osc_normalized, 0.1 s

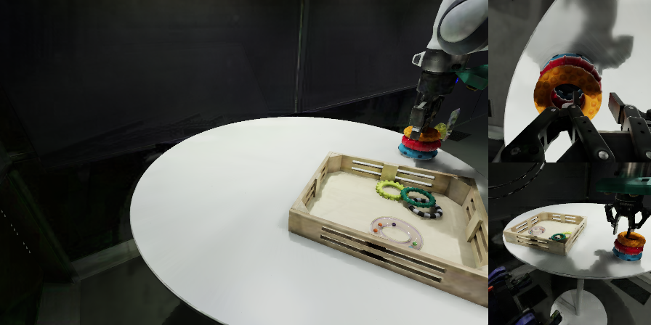R 565 -154 77, 2 -2 -100, -11 99 -2, 41. Camera 281 573 350, 76 -43 -48, -51 -86 -5

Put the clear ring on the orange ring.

[-0.030, 0.067, 0.060, 0.000, 0.000, 0.000, 0.05]
